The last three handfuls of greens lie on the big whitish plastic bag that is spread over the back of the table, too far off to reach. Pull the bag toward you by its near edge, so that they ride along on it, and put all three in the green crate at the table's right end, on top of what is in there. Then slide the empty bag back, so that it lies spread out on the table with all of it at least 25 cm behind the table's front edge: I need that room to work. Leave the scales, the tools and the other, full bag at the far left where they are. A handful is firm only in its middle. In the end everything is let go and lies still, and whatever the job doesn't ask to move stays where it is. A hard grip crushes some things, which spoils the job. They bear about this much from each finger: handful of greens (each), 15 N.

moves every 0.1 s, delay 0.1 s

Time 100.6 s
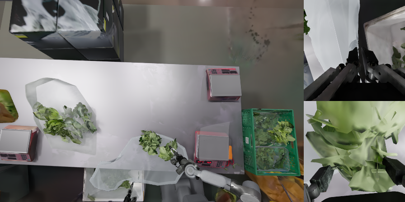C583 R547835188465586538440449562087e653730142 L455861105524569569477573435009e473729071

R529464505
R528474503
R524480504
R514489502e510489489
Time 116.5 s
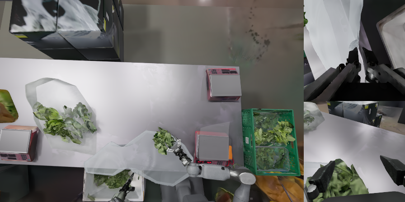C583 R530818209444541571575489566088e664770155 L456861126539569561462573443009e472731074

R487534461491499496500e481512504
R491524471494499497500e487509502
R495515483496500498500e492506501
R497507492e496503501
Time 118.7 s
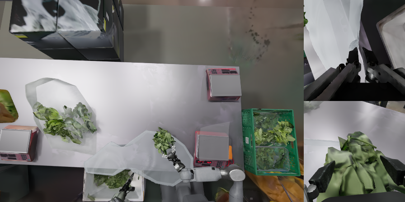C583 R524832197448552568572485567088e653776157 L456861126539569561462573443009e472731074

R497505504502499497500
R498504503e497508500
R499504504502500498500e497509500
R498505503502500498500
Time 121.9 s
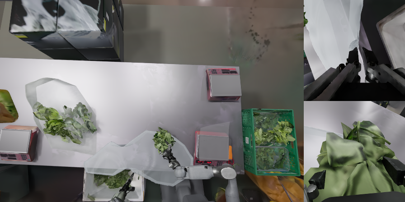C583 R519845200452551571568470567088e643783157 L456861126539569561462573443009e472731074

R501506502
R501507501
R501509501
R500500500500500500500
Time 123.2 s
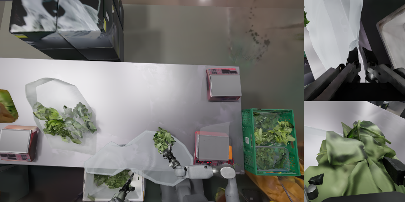C583 R519847200450548572568470567089e644785157 L456861126539569561462573443009e472731074

R512517502
R513514503496501501500
R513512503494501504500
R515510504492501508500
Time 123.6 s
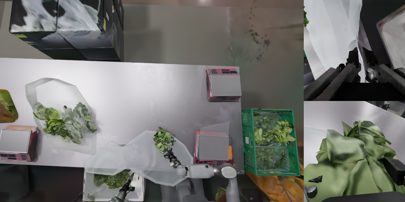C583 R520847201448548571569475568089e648785157 L456861126539569561462573443009e472731074

R516509505491501510500
R518508506489502511500e529502498
R518508506489502511500e528500497
R519508507489501512500
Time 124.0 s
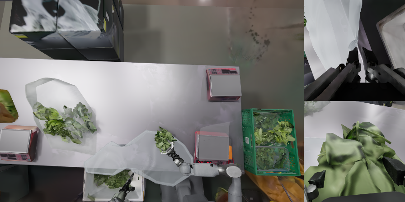C583 R522843202438545565571497570089e658787156 L456861126539569561462573443009e472731074

R520509507488501513500
R521509509487502514500
R520509509487502514500e528501494
R520509509488501513500e524496494
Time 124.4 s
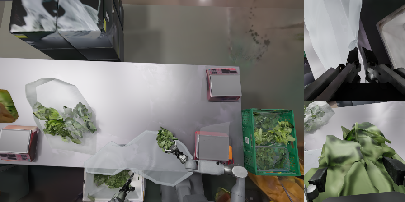C583 R525839204428538558568525569089e669790154 L456861126539569561462573443009e472731074

R522510510490501511500
R523510512491502509500
R522509512491502508500e519498494
R521506511493501506500e515489496
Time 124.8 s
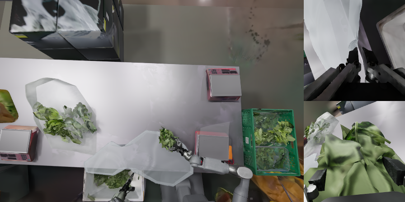C583 R532838208422532554563544564089e678789152 L456861126539569561462573443009e472731074

R522503511497500503500
R521498513500500499500
R522496515502501496500
R521493515504501492500e506474499
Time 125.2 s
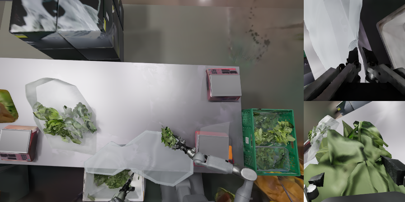C583 R538837212421533552562546564089e683784150 L456861126539569561462573443009e472731074

R520491514506501490500e504470499
R512485509505500493500
R504482503
R501489496503502496500
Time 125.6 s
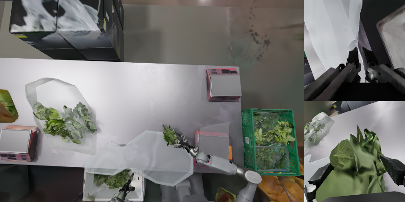C583 R543833215425537554566537566089e684777150 L456861126539569561462573443009e472731074

R501495492505503493500
R498499481507503488500
R499501478508504485500
R496500474509504484500
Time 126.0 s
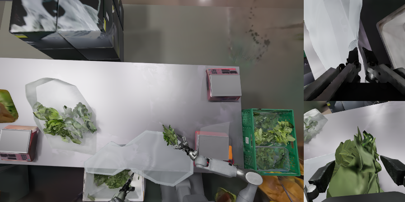C583 R545833211435543563575520563089e680771151 L456861126539569561462573443009e472731074

R497501475510504484500
R496501474510504484500
R497501476509504485500
R496500483506501490500
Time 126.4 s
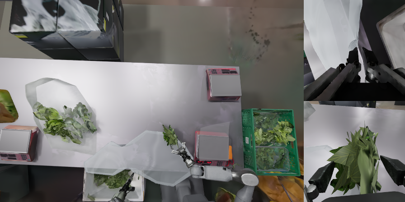C583 R545833203451546574582494558089e669765154 L456861126539569561462573443009e472731074

R497501487504501492500
R501501491505503492500
R498501488505502492500e481503504
R499501490504501493500e486506503
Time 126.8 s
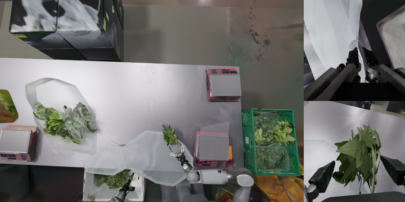C583 R545834199459546579582481554089e660762155 L456861126539569561462573443009e472731074

R498501492502501497500
R498500494502501498500
R499500494502501497500
R499500494502501496500
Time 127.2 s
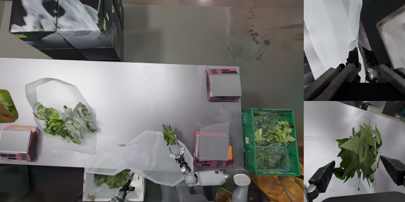C583 R545834196462546581582475552089e655763156 L456861126539569561462573443009e472731074

R499500494503501495500
R499500496503501496500
R500500498e496503501
Re502504501
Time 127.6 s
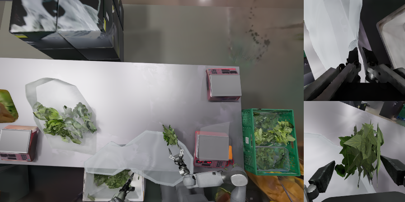C583 R545834194466545582581469550089e652763156 L456861126539569561462573443009e472731074

hold
hold
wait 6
R500506502498501500500
R501511503497502499500
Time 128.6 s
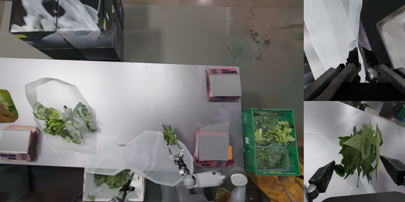C583 R545835195466545582581470550089e651764156 L456861126539569561462573443009e472731074

R499513505498502499500
R497512506498502499500
R497512509
R496511511
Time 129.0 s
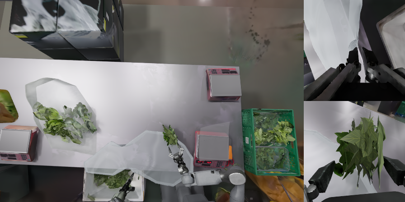C583 R545839198469548582583471548089e650767156 L456861126539569561462573443009e472731074

R495511513
R494512514e498514502
R494511515e499516502
R494512514
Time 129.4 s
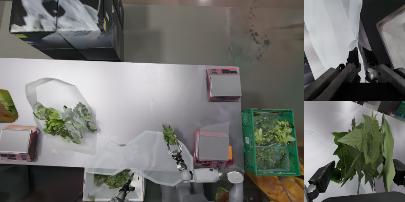C583 R543843203469548582582470548089e649770157 L456861126539569561462573443009e472731074

R495509514
R495508511
R496507509e500513501
R497505505e502514501
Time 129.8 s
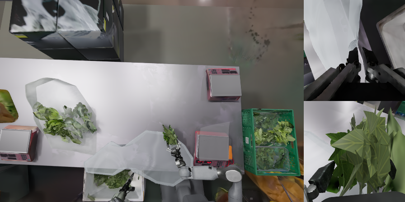C583 R541845208469548582582470548089e648774157 L456861126539569561462573443009e472731074

R498505503
R498504504
R498504505
R498503504e501511500
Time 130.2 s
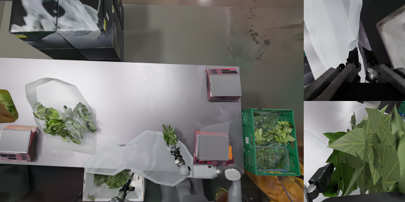C583 R541847210470548582583470548089e649777157 L456861126539569561462573443009e472731074

R497504503e501512500
R498505503
R498503503
R498501501500500500495
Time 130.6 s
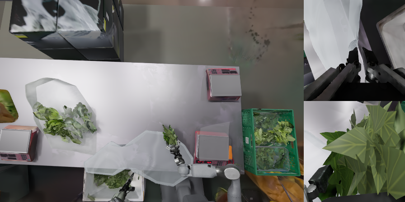C583 R540848212470548582583470548089e649780157 L456861126539569561462573443009e472731074

R498500499500499500495
R498500499500499500491
R499501499500500500491
R499501499500500500491
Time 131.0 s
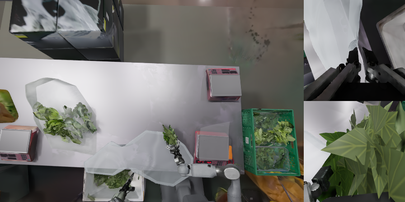C583 R540848212469548582582470548080e649780157 L456861126539569561462573443009e472731074

R499500499500500500491
R500500500500500500491
R500500500500500500495
R500500500500500500495
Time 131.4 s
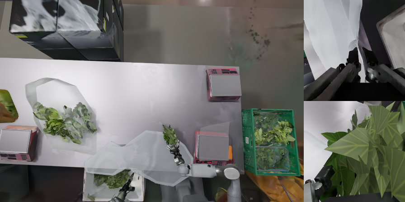C583 R540848212469548582582470548078e649780157 L456861126539569561462573443009e472731074

R500500500500500500495
R500500500500500500506
hold
hold
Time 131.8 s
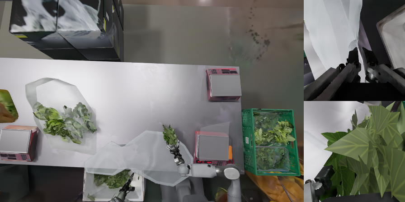C583 R540848212469548582582470548078e649779157 L456861126539569561462573443009e472731074

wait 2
R502490497
R504479495
R508462492
R510452492
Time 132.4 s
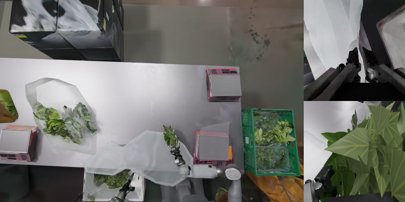C583 R542842209470549582582470548078e652776157 L456861126539569561462573443009e472731074

R517447491
R523446490
R528449491
R527452492
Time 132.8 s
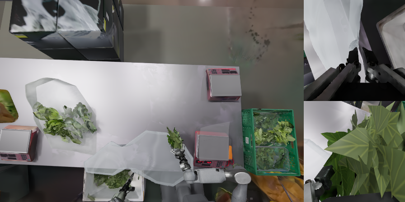C583 R551824206470549582582470548078e661766155 L456861126539569561462573443009e472731074

R523461493
R518467495
R509481497
R503490500e504489496
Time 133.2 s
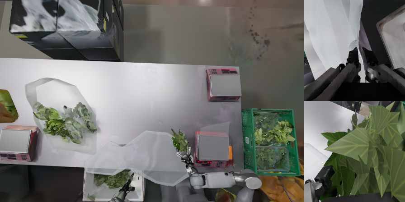C583 R558813204470549582582470548078e670760153 L456861126539569561462573443009e472731074

R500497500e501492498
R500497500
R500498499
hold
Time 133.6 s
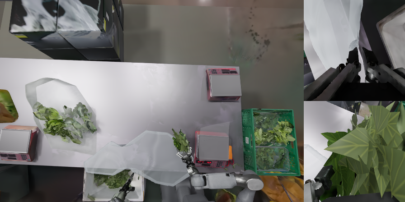C583 R558813203470549582582470548078e671758152 L456861126539569561462573443009e472731074

hold
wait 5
R504501506e502499499
R515504524499503499500e508496497
R535509548499507497500e514492494
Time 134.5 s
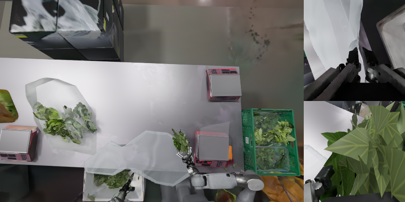C583 R559813206470549582582470548078e673757151 L456861126539569561462573443009e472731074

R559510573499512496500e521489490
R585510590499515495500e528486486
R613508600498518495500e533485482
R581503565499513497500e521490487
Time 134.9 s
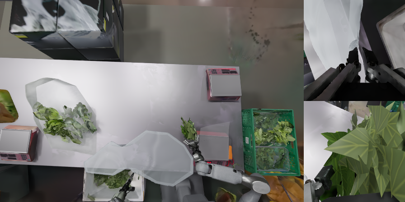C583 R587817238486552584587467536078e681753147 L456861126539569561462573443009e472731074

R599499564500515498500e523490485
R631500570498516498500e529488479
R617496558499516498500e525492483
R631491547500517499500e525493481
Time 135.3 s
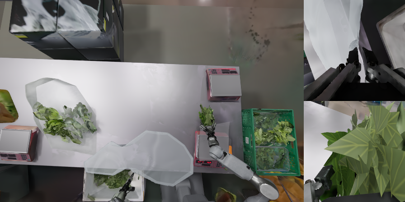C583 R631816263505553584592465517078e692749140 L456861126539569561462573443009e472731074

R656492540498516500500e529492475
R639490531500517499500e525495480
R643487515500517500500e524496478
R654489501498515503500e525496475
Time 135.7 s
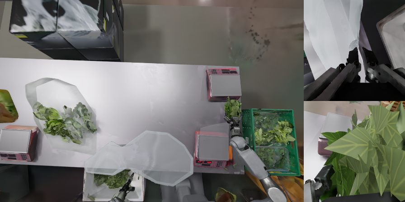C583 R674815274516556581594467505078e702747132 L456861126539569561462573443009e472731074

R637487499500516501500e522499479
R631487485500515501500e520501480
R625491474498512503500e519500479
R612489476500513501500e516502483
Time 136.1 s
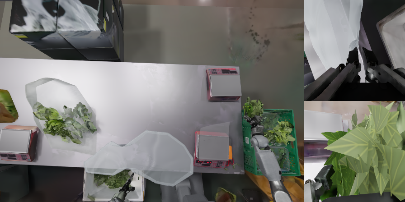C583 R730810270530559575594470487078e709746124 L456861126539569561462573443009e472731074

R597492471500512501500e514503484
R581494470500508503500e512502485
R594492463500511502500e514503484
R560496473500508501500e508503490
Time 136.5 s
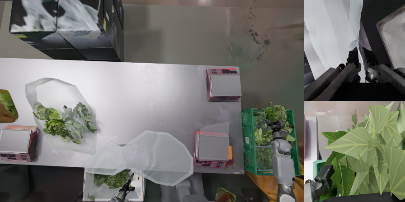C583 R766808258538560570592472473078e715747118 L456861126539569561462573443009e472731074

R521496491e502500497
R504498499
hold
hold
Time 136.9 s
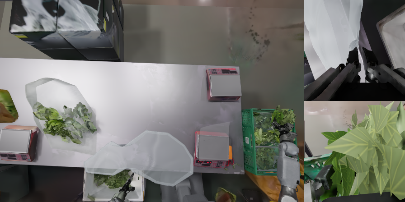C583 R771808256540560569592472471078e717748116 L456861126539569561462573443009e472731074

hold
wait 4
R500512500499500500500
R500524500498500500500
R500536499496500501500
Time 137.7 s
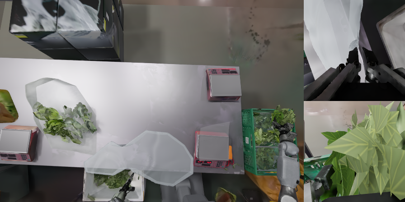C583 R771811256540560569592472471078e716749117 L456861126539569561462573443009e472731074

R500539499496500501500
R500535500496500500500
R500537499496500500500e492507514
R500537500496500500500e491508516
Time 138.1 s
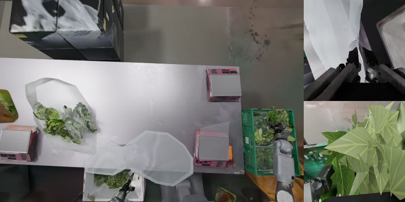C583 R771825257539564566592473472078e715753122 L456861126539569561462573443009e472731074

R502538498495500499500
R502538498496501499500
R501536498497501500500
R500530499497500500500
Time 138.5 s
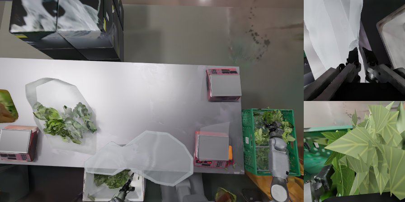C583 R771839256540567563592471473078e712757127 L456861126539569561462573443009e472731074

R501524499
R500519500
R500518499
R500512499
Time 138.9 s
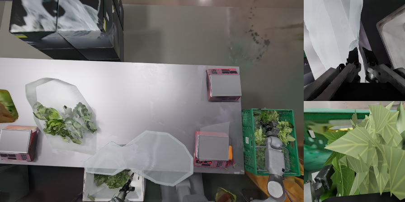C583 R771847256540568562592470474078e711761129 L456861126539569561462573443009e472731074

R500509499
R500508500
R501509500
R501508500
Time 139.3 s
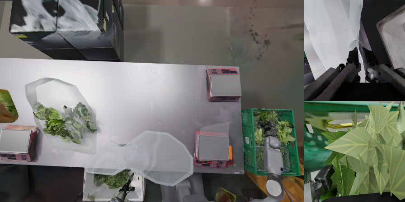C583 R771850256540568562592470474078e711763130 L456861126539569561462573443009e472731074

R500507500
R499506500
R499507500e496501504
R500506500e496500504
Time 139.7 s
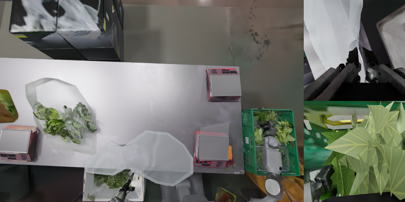C583 R771852256539568562592471473078e710764131 L456861126539569561462573443009e472731074

R501504498
R502502498
R501501498
R501501498
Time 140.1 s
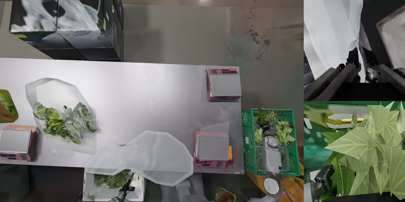C583 R771853256540568562592470474078e709764131 L456861126539569561462573443009e472731074

R501502499
R501502499
R501501499
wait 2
R500502499
R500505499
R500505500
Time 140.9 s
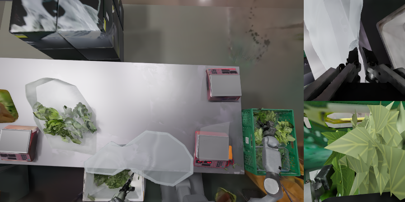C583 R771853256540568562592470474078e709764131 L456861126539569561462573443009e472731074

R500506500
R500500500
R500500500
hold
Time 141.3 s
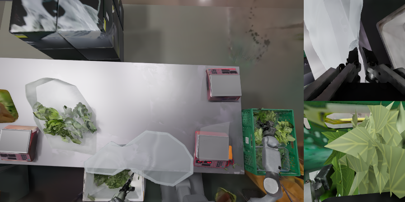C583 R772853256540568562592470474078e709765132 L456861126539569561462573443009e472731074

hold
hold
R499501500500500500514
R499501500500500500510
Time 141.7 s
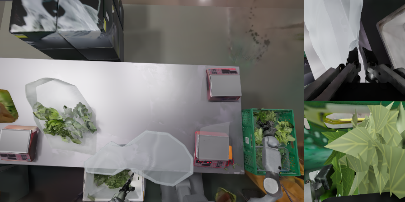C583 R772853256540568562592470474079e709765132 L456861126539569561462573443009e472731074

R500501500500500500508
hold
hold
hold
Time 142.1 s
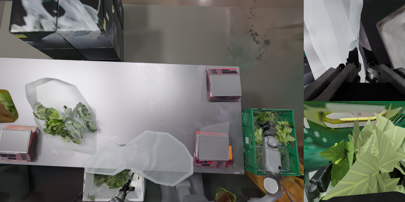C583 R772853256540568562592470473087e710764131 L456861126539569561462573443009e472731074

hold
R495492494
R491484488
R489478484
R488477483
